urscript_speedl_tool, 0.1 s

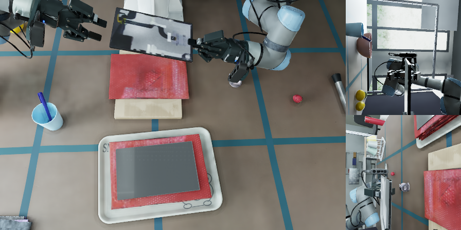R -185 559 523, 90 44 -3, -44 90 1, 60. L 85 589 515, -98 -18 4, 18 -98 0, 6. Camera 799, 4 91 41, 100 -5 0

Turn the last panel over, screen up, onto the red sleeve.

speedl(in_tool([0.000, -0.049, -0.023, 0.30, 0.00, 0.00]), a=5) # right
rq_move(80) # right
speedl(in_tool([0.000, 0.012, 0.002, -0.06, 0.04, 0.00]), a=5) # left
rq_move(255) # left
